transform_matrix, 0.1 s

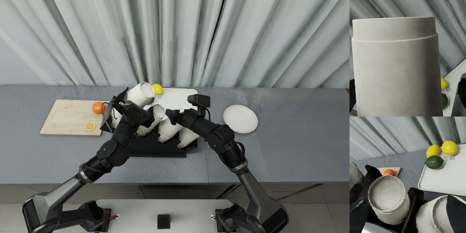R 314 -49 326, 70 57 -43, 34 -80 -50, 79. L 332 92 369, 98 -18 -10, -20 -73 -65, 103. Camera -82 -27 883, 56 -2 -83, 1 -100 3
right matrix: 0.628 0.338 0.702 0.314 -0.208 -0.795 0.569 -0.049 0.750 -0.503 -0.429 0.326; gripper: 0.079
left matrix: -0.044 -0.198 0.979 0.332 -0.659 -0.731 -0.177 0.092 0.751 -0.653 -0.098 0.369; gripper: 0.103

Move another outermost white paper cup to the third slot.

right matrix: 0.645 0.334 0.687 0.313 -0.204 -0.791 0.576 -0.049 0.736 -0.512 -0.442 0.324; gripper: 0.080
left matrix: -0.044 -0.197 0.979 0.328 -0.627 -0.758 -0.181 0.097 0.778 -0.622 -0.090 0.378; gripper: 0.104
